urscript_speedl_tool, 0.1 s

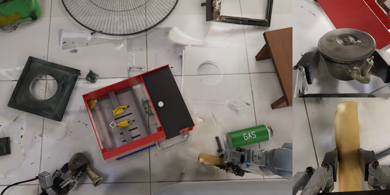R 259 1132 109, -48 87 9, 18 0 98, 29. L -238 1120 104, 55 31 77, 74 -61 -28, 68. Camera 1183, 0 96 30, 100 0 0

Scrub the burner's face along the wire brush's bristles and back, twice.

speedl(in_tool([0.098, 0.082, -0.178, 0.08, 0.00, 0.33]), a=5) # right
rq_move(255) # right
speedl(in_tool([0.145, 0.186, 0.020, 0.01, -0.12, 0.18]), a=5) # left
rq_move(187) # left
